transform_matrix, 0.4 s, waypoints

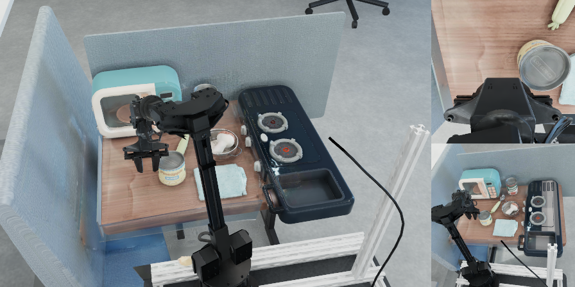R 298 119 70, -7 5 -100, 0 -100 -5, 21. Camera -401 85 763, 73 -13 -67, -18 -98 0
matrix: 0.997 -0.004 -0.074 0.298 0.000 -0.999 0.049 0.119 -0.074 -0.049 -0.996 0.070; gripper: 0.021

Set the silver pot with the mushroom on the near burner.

matrix: 0.998 0.065 -0.007 0.390 0.065 -0.998 -0.002 -0.023 -0.007 0.002 -1.000 0.062; gripper: 0.020
